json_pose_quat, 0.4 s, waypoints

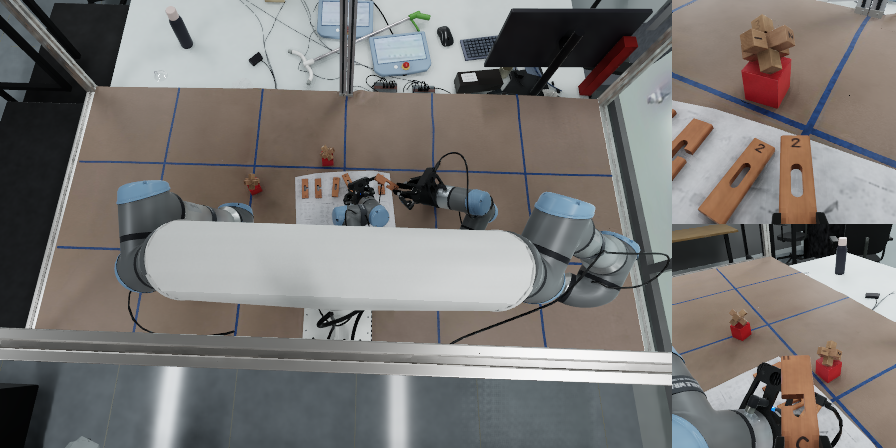R 380 -202 304, 38 71 -60, 87 -50 -4, 27. L 472 -49 52, 62 28 -73, 43 -90 2, 28. Camera -181 -4 1635, 30 1 -95, 3 -100 -1
{"right": {"position": [0.380, -0.202, 0.304], "rotation": [0.241, -0.778, -0.438, -0.380], "gripper": 0.027}, "left": {"position": [0.472, -0.049, 0.052], "rotation": [0.072, -0.908, -0.208, -0.357], "gripper": 0.028}}

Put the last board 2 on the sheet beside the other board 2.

{"right": {"gripper": 0.000}, "left": {"position": [0.471, -0.051, 0.051], "rotation": [0.076, -0.907, -0.206, -0.359], "gripper": 0.000}}
